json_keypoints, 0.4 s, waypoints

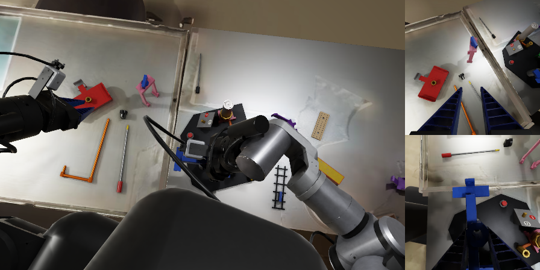R 275 47 139, -11 50 -86, 97 23 1, 32. L 282 368 242, 60 -26 -76, -25 -96 13, 33. Camera 140 -1 973, 23 9 -97, 35 -94 0
{"right": {"points": [288.1, -12.6, 242.4, 249.5, 41.1, 138.9, 300.2, 53.0, 139.3]}, "left": {"points": [210.6, 399.1, 333.6, 275.7, 343.1, 245.8, 288.8, 393.6, 239.1]}}

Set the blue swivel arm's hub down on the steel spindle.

{"right": {"points": [288.4, -12.0, 242.8, 265.3, 45.5, 139.5, 284.8, 50.0, 139.6]}, "left": {"points": [110.7, 320.0, 225.3, 182.1, 300.3, 127.2, 175.1, 353.5, 126.1]}}
